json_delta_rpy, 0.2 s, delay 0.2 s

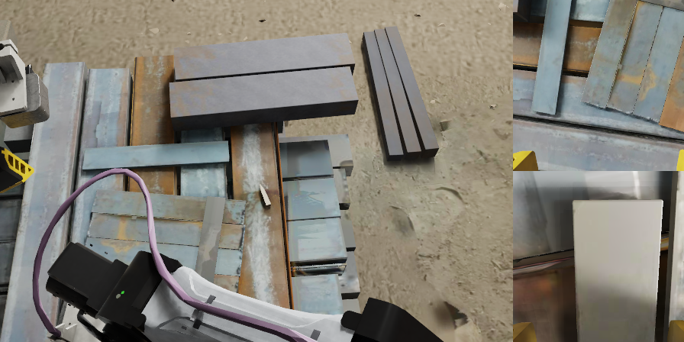R 200 159 21, 1 21 -98, 100 -7 -1, 60. L 370 273 234, 20 -46 -86, -97 -23 -10, 63. Camera 48 9 735, 50 1 -86, 1 -100 0

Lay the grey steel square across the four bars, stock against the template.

{"right": {"position": {"x": -1.1, "y": -11.3, "z": 38.6}, "rotation": {"roll": 1.7, "pitch": 0.1, "yaw": 0.3}, "grip": 0.64}}
